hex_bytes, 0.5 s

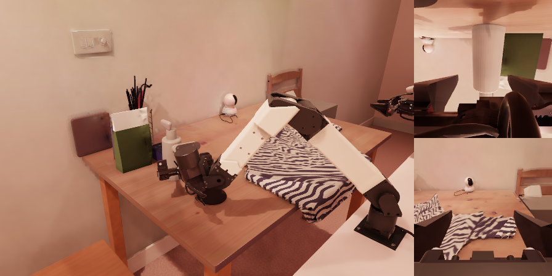R 709 332 1172, -71 5 70, 71 2 71, 88. L -84 423 826, -32 15 93, -94 3 -33, 88. Camera 516, 0 39 92, 100 0 0

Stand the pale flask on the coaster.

80080080080080080000080981C8317CF7B57FE006
